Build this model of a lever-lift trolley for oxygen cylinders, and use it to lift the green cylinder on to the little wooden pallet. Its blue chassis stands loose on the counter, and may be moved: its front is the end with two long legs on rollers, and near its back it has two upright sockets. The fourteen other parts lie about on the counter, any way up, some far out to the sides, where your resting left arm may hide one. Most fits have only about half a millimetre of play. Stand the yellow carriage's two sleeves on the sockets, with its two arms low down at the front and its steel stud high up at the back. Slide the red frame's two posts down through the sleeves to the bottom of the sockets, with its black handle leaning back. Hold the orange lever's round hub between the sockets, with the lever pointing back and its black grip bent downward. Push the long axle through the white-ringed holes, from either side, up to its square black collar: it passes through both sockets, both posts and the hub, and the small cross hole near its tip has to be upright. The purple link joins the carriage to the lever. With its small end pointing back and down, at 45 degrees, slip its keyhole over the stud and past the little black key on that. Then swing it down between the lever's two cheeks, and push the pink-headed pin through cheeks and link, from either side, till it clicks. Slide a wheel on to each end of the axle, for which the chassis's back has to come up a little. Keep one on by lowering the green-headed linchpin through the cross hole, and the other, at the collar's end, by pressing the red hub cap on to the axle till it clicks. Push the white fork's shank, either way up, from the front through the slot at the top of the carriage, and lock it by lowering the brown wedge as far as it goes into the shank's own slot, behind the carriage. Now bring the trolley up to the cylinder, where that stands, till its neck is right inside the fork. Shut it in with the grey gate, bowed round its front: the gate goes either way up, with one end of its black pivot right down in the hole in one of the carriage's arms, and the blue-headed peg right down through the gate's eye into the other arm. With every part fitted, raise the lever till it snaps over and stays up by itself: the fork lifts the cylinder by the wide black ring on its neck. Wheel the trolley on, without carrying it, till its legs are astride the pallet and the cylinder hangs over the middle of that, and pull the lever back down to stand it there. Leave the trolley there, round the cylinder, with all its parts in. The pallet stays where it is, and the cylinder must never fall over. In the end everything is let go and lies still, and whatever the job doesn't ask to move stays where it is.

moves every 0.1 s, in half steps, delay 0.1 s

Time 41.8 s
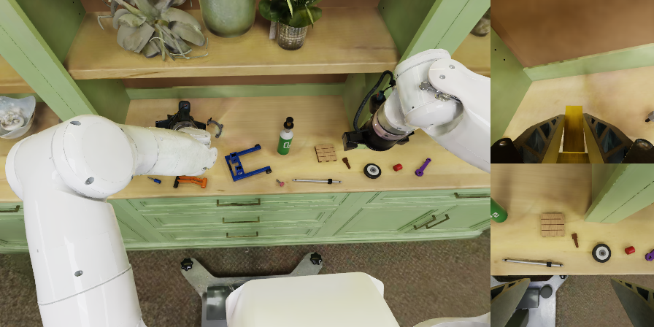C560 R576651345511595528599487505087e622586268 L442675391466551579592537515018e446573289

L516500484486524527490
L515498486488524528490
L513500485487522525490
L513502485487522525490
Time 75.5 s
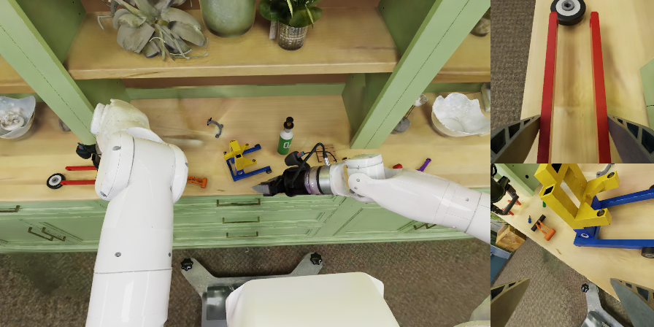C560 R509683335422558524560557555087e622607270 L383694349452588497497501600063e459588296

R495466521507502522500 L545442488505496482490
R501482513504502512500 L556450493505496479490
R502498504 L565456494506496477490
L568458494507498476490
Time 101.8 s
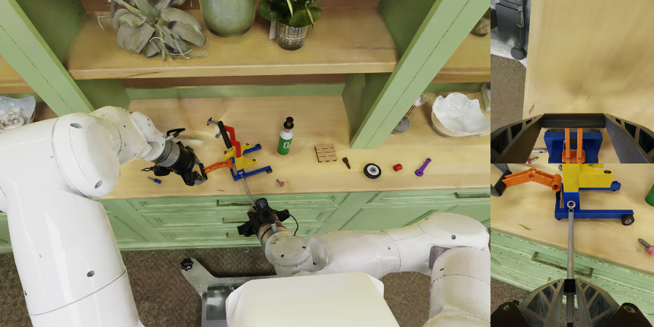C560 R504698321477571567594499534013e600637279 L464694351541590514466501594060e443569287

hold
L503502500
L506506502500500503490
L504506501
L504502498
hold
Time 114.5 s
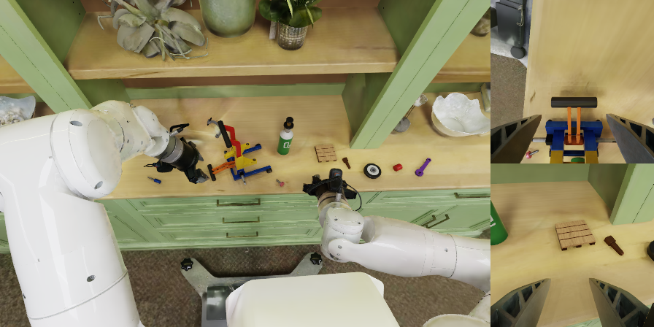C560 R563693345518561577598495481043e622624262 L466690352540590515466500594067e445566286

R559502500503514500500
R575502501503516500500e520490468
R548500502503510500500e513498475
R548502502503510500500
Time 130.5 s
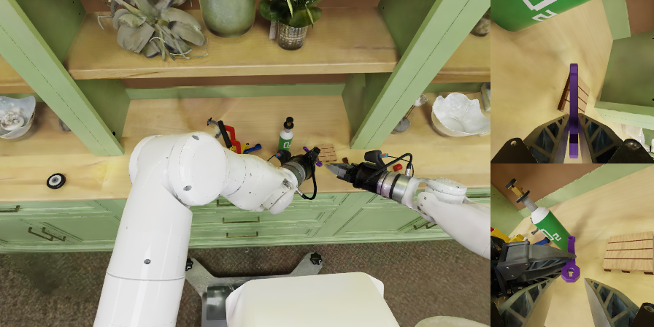C560 R563687352431544557571555543033e632611245 L556692362555555563546417532007e474586294

R508494491
R508494491
R508496491
R503498495
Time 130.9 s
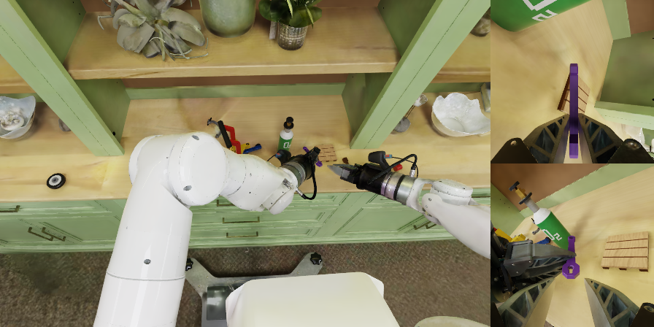C560 R565686351431544557571555543033e632609244 L556692362555555563546417532007e474586294

hold
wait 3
L482486480506502502494
L465474459510506502494
L471478465508506503494
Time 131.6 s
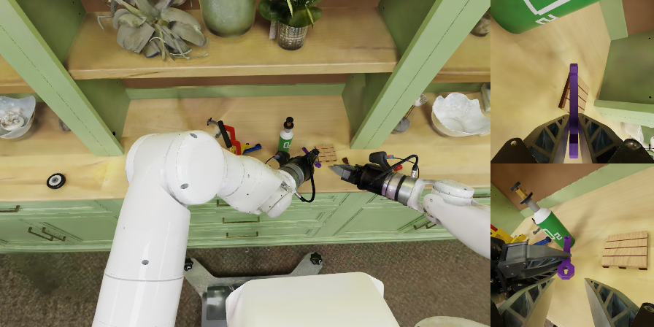C560 R565686351431544557571555543033e632609244 L553689358556553564547416528007e472583294

L465478470509506504494
L457472463514508505494
L448472456514508505494
R497500498506494495500 L445472459515508506494
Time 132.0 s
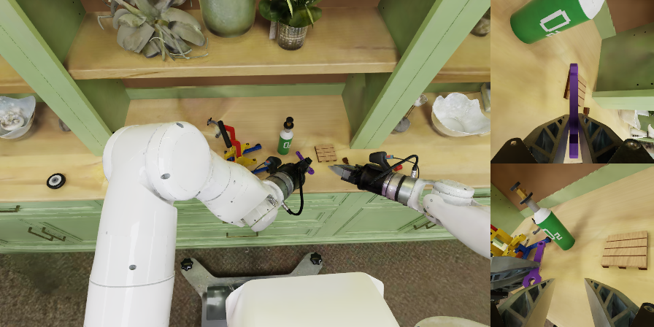C560 R565686351431544557571555543033e632609244 L545684350558549565550416518007e467577293

R493500495512490486500 L443474463517508507494
R491500496513488485500 L443476463515510506494
R490498498515486486500 L439478465515510506494
R491498499515486486500 L435480471517508507494e492478490
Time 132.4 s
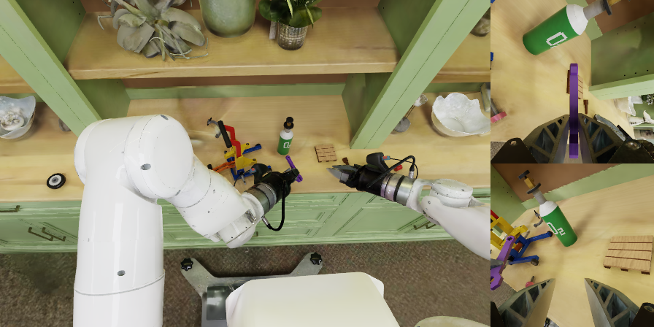C560 R564687349431546556572545552033e632608244 L535680343561544566554416506007e463572291

R490498498515486486500 L435482471517508507494e496482492
R487496498515486486500 L433484473519510508494
R487496498515486486500 L429484475519512508494
R488496499515486486500 L427486479519510508494
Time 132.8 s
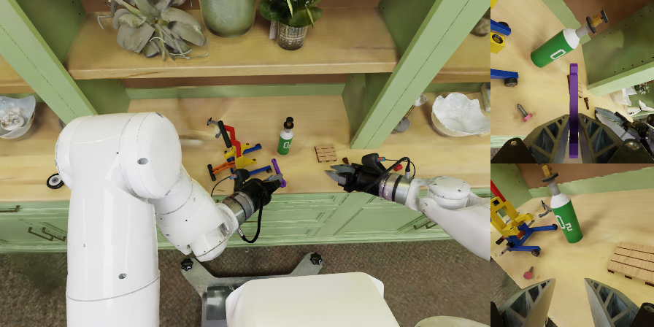C560 R562687348431548553571531564033e632608244 L522676337564538567557419491007e461570290

R491496499515486486500 L425488485519510508494
R490496500515486486500 L427494486519510508494
R488496499515486486500 L425498489519510508494
R488494499516486487500 L425504499519510508494
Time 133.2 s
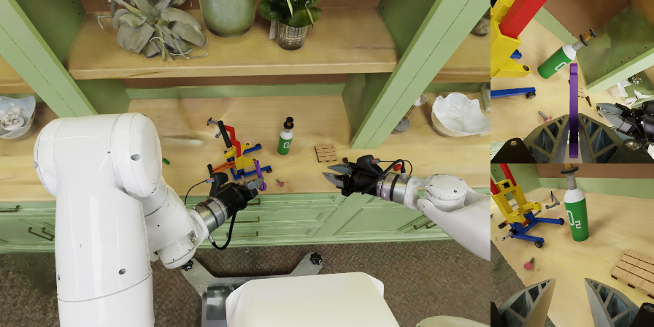C560 R560687347430551551565515574033e632608244 L506673332569530566560425472007e454572290

R490496500516486487500 L423508512520510509494
R491498499515486486500 L426510515519510508494
R490498498517484483500 L457508509511504505494
R487496498521480480500 L485504504
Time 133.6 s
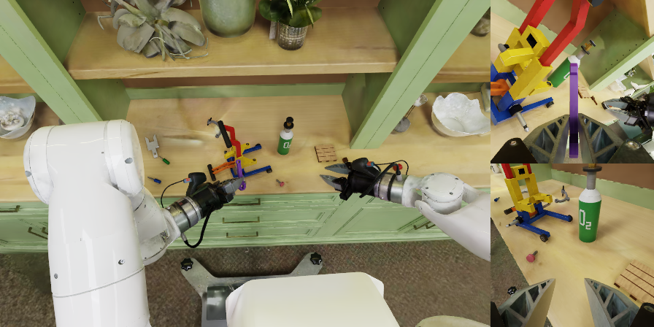C560 R558688346431553549557499582033e632608244 L493674335571526565562432460007e448575291

R487496498521478480500
R487496498521478480500 Le487500498
R485496497523478482500 Le485500497
R485496497524480480500 L505494503
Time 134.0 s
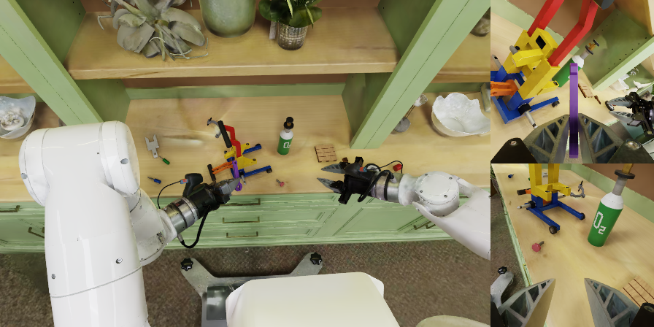C560 R556688345431556546541478588033e632608245 L492675334571527565562432460007e447576291

R487496498522480479500 L508494503
R486496495521478480500 L508496503
R487496498521478480500 L508496503
R485498497521478480500 L504496501
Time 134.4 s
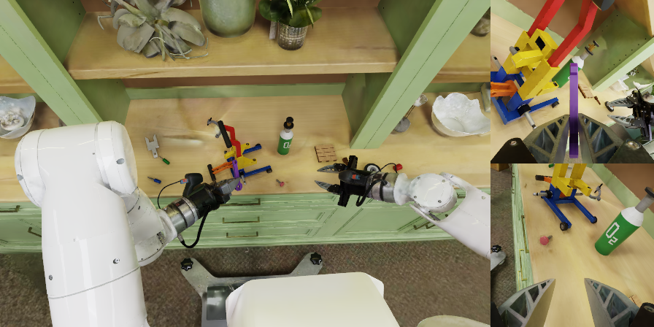C560 R553688344433560544522460589033e632608245 L493675334571526565562432460007e446576291

R485496497523478482500 L504496501
R487496498523478482500 L504496501
R487498498521478480500 L503498502
R487496498521478480500 L503498502
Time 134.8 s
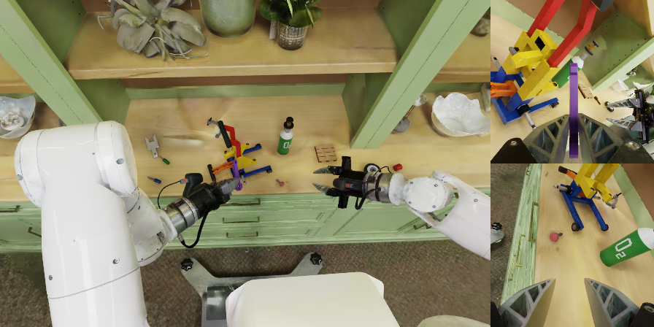C560 R551689343435562543504446584033e632608245 L493674334571526565562432460007e446576291

R485496497523478482500 L503498502
R487496498523478482500
R488498496521478480500
R488498496523478482500
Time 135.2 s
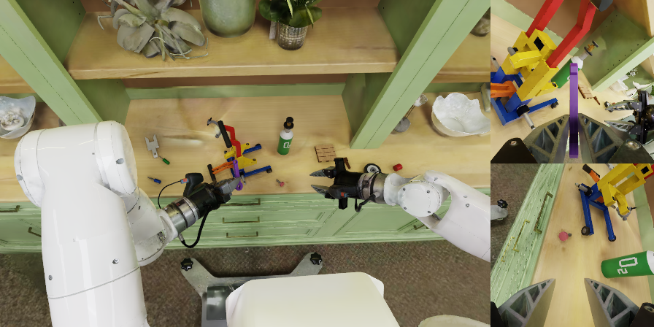C560 R549689342437565542482435573033e632608245 L493674334571526565562432460007e446576291

R486498495523478482500
R486500495521478480500
R488496496521476480500
R487496498521476483500
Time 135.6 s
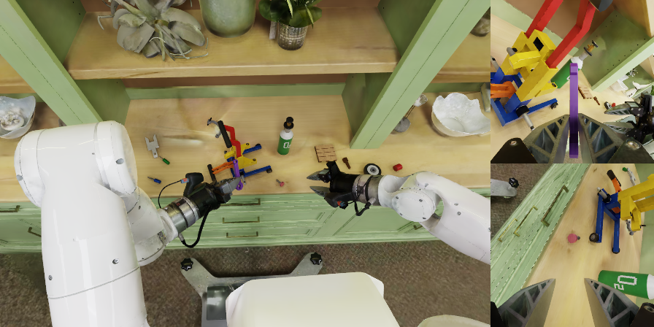C560 R547689340440568542458428555033e632608246 L493674335571526565562432460007e446576291

R487498498521478483500
R486500495523478482500
R486498495523476482500
R487498494520476482500
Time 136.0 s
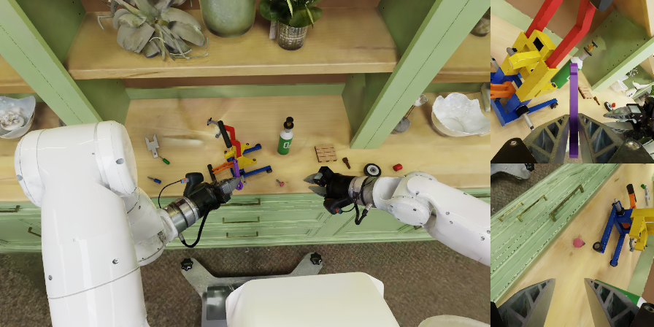C560 R545690339443569543440428535033e632609246 L493674335571526565562432460007e446576291

R488498496520478482500
R485496497523478482500
R486498495523476482500
R485498494520476482500
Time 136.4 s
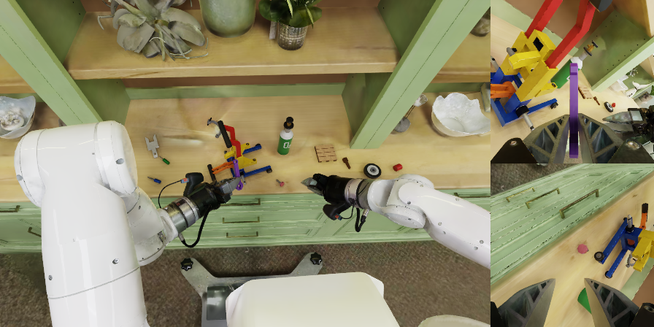C560 R544690339445571545427433516033e632609246 L493674335571526565562432460007e446576291

R486498495520478482500
R488496496523478482500
R486498495523476482500
R487500494520476482500
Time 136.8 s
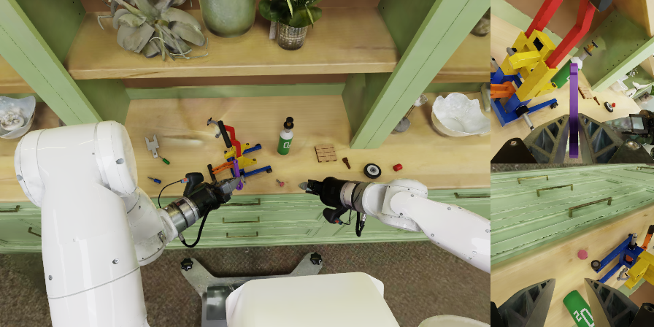C560 R542690338448571547418444493033e632609247 L493674335571526565562432460007e446576291

R487500494520478482500
R486498495520478482500
R485498494520476482500
R486498495520476482500
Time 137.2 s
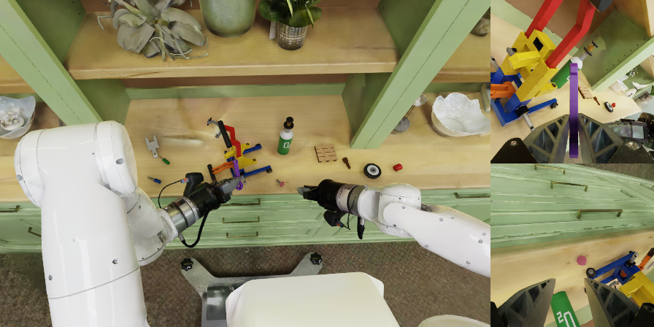C560 R540690337450571549414459471033e631610247 L493674335571526565562432460007e446576291

R487500494520476482500
R487500494521476483500
R487500494521476483500
R489500492520476482500
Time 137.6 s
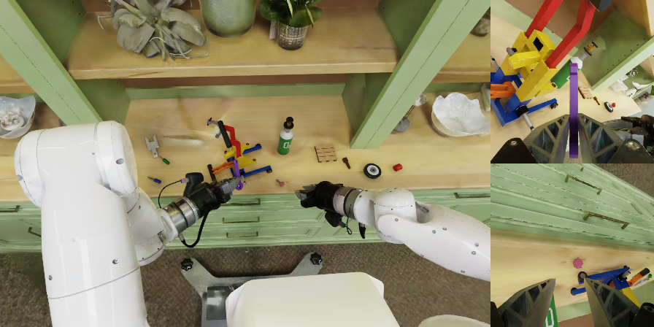C560 R538690336451570552417479449033e631610247 L493674335571526565562432460007e446576291

R489500492521478480500
R487498494521478480500e500512497
R486506500512484489500e495522504
R484512509504494498500
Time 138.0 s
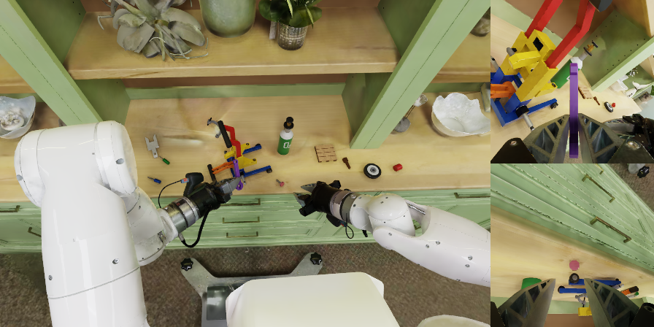C560 R536690335452569554424497435033e631612247 L493674335571526565562432460007e446576291

R489514512
R492510511502498497500
R495508511
R495508511503498500500
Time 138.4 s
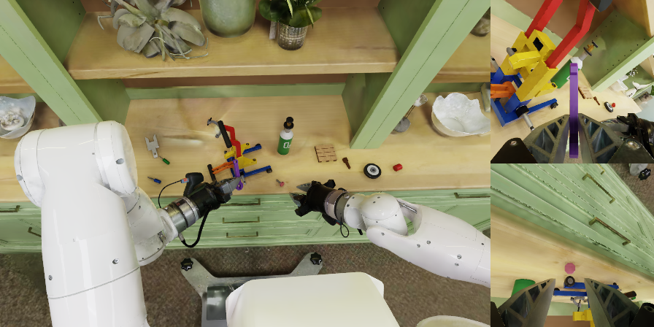C560 R534693336452570553425498434033e630616249 L493674335571526565562432460007e446576291

R495508511
R494508508503498500500
R495504507
R499500504
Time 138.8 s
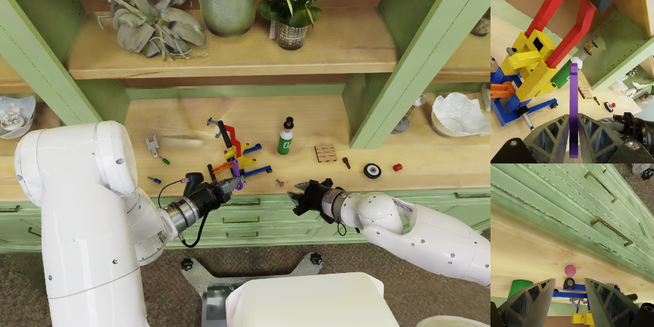C560 R533694337452569554426500433033e629617250 L493674335571526565562432460007e446576291

hold
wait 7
R490512510
R483522517
R481526516
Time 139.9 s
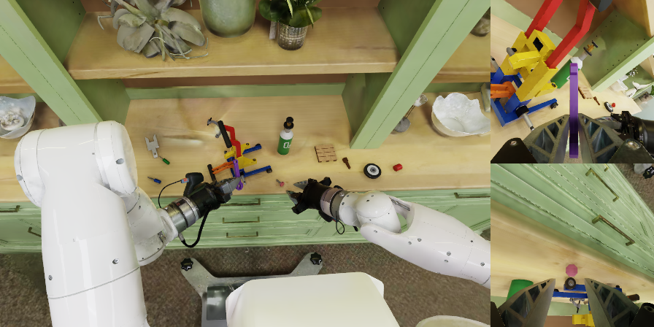C560 R532696339451569554426500433033e628619251 L493674335571526565562432460007e446576291

R488522514
R492518511
R494514508
R494512505
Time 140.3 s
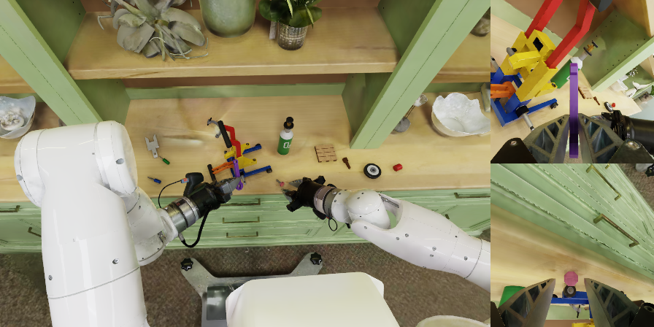C560 R529699342451569554426500433033e626623254 L493674335571526565562432460007e446576291

R495510504
R495510504
R494510505
R492512504
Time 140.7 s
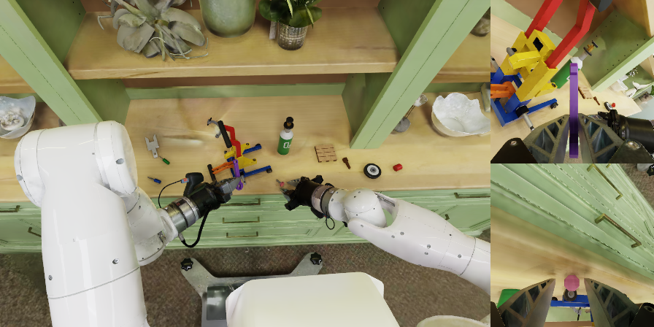C560 R528701343451569554426500433033e625625255 L493674335571526565562432460007e446576291

R494508501
R498506499498500499467
R501504498498500499467
R501502498500500500481
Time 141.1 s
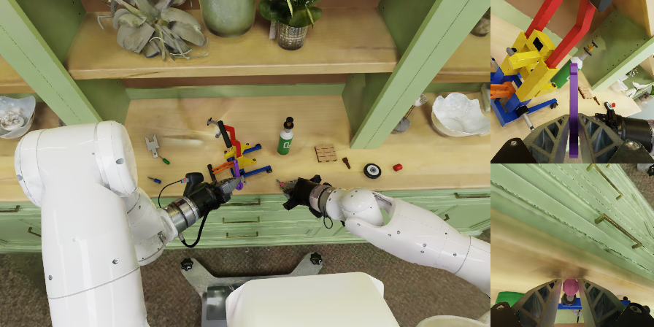C560 R527702344451569554426500433015e624626256 L493674335571526565562432460007e446576291

R500502497500500500486
R500502497500500500486
R498502496498500499486
R498504496
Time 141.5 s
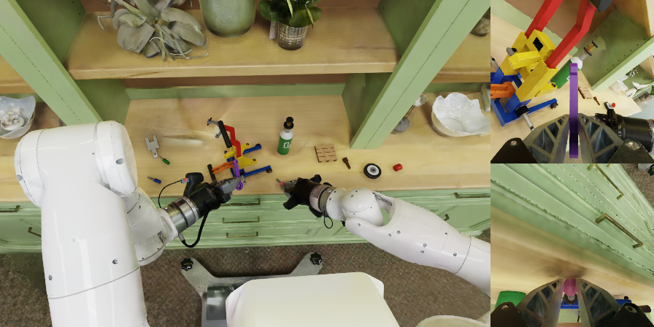C560 R528702344452569554426500433015e624626256 L493674335571526565562432460007e446576291

R498502496
hold
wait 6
L487500508489488495494
L475502514480478491494
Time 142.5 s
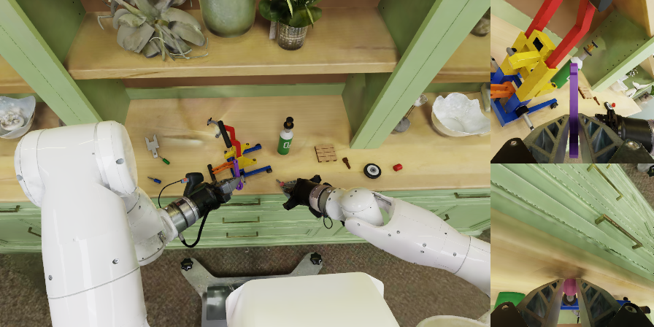C560 R527702344452569554426500433015e624626256 L492675335569527567562430464007e446575290

L471500517478474490494
L474500516476474488494
R500474500 L476500517476474488494
R500446500 L476500520476474488494
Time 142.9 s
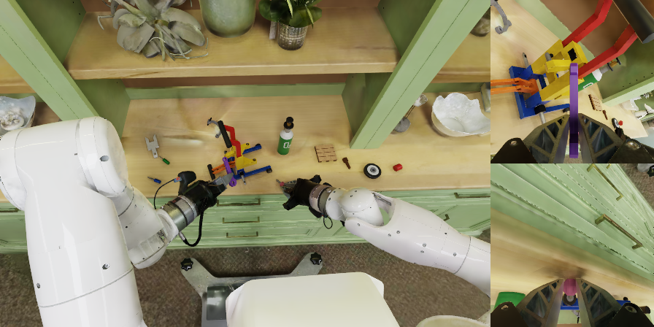C560 R527701343452570553426499433015e624626256 L486675339558535573561421489007e444570288

R476438503514502500490 L477500523476474488494
R452448498526504498490 L477498526476476488494
R427476479526504498490 L478496524478478490494
R421488477527504499490 L477492526481478489494
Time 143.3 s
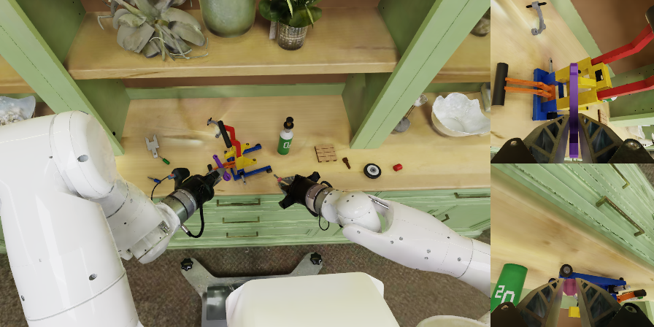C560 R521692343456563564423511437015e622628257 L481676344548545576554417515007e443565284

R440498478517502500490 L486494517487484491494
R443496480515506496490 L486494517486486492494
R436488487520512492490 L482496519481482492494
R434492479514506498490 L485490521487484494494
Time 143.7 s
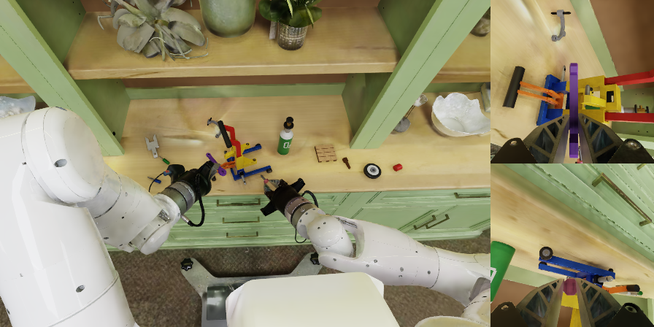C560 R509690340463554576420524444015e613640260 L477676347541552575546417532007e442560281

R437496485513508495490 L487492518487486491494
R437496495517514490490 L485496519482484490494
R432496489512510494490 L484492520486484492494
R439504507510512490490e403556503 L487492522486484492494
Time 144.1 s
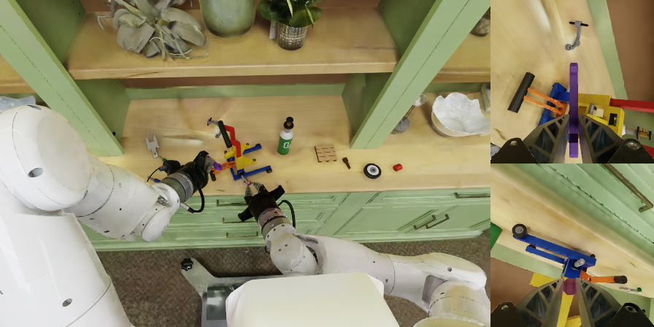C560 R497689338471548583418533453015e596653263 L474676350536558573537419546007e442556277

R437504524512516486490e383554504 L486496524481484489494
R445504523508514491490 L490492522487488491494
R464498531508516486490 L489494526485484490494
R475492543508522479490 L489500529476480486494
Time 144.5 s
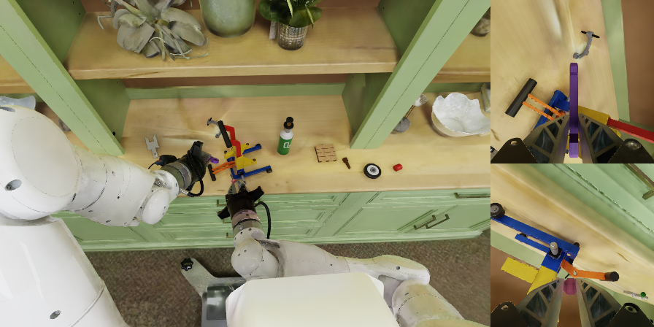C560 R487690342486544588418545464015e578661263 L471676354532566568525425561007e441554275

R480514532504514488490 L491494538474480484494
R491542516501506496490 L493494539476482486494
R503534507e493510483 L496498537476482486494e503506507
R499508502e495510479 L500502534474482484494e504512512
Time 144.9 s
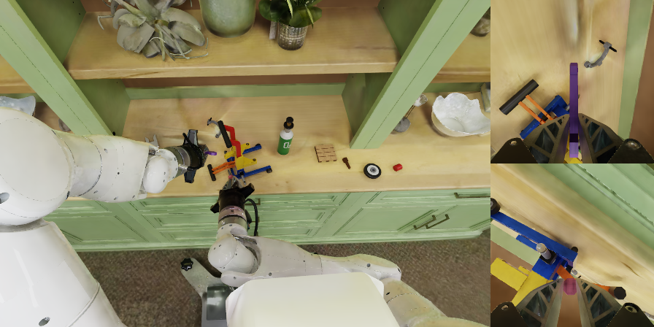C560 R485694346494543590419551470015e567663263 L469676361531575558507437577007e440554275

L506506526471484485494
L507506525471484485494
R498496503 L510508521471484482494
R498496503 L512510518471484482494
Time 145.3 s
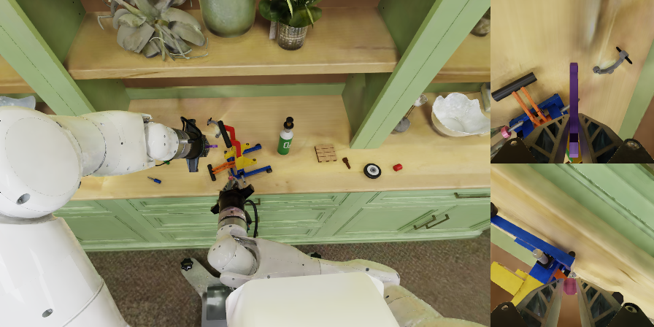C560 R485695346494544590419550470015e567664261 L470677364533582546493453588007e440557277

L511512515471486485494
Re499506487 L512512514471486485494
Re499506484 L512514514471484482494
R503504500 L512514514471484482494
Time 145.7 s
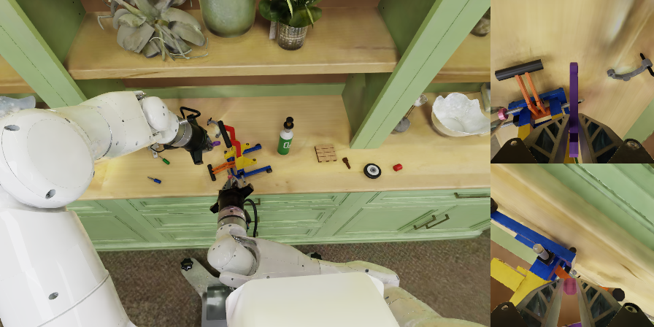C560 R485694346494543590419550470015e566665260 L473679367540587530477478595007e438565283

L514514512471486482494
L519512511472486481494
L516508499484490489494
L511506488495496497494
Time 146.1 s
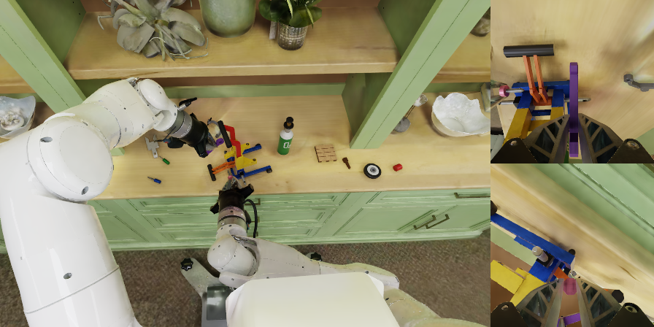C560 R485695346494544590419550470015e566665260 L475681368547586518468497595007e438573287

L510502482
L506498485
L505500486498498499494
Re498504489 L502500487
